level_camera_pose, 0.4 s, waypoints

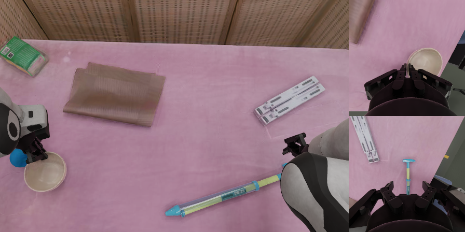R 323 667 122, 0 100 0, 32 0 -95, 85. L -389 791 189, 6 98 -20, 33 -21 -92, 7. Camera 863, 2 93 37, 100 -2 0
R581667281500600500532500405085 L403698297506598480533479408007

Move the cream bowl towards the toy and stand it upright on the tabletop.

L403691297507598480534479408000
